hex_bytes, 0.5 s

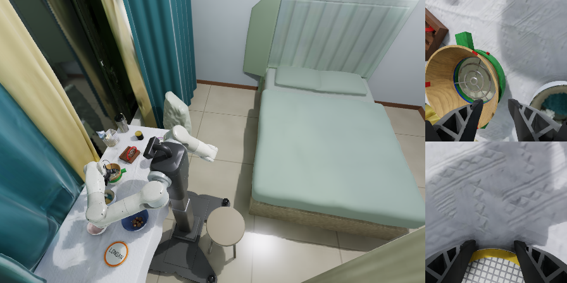R -384 1516 1029, -32 94 -12, -35 0 94, 45. L -718 1362 783, -8 95 30, 26 31 -91, 29. Camera 1519, 0 78 63, 100 0 0

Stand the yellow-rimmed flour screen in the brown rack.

88B7FF74580080080075C800800800800800800A25
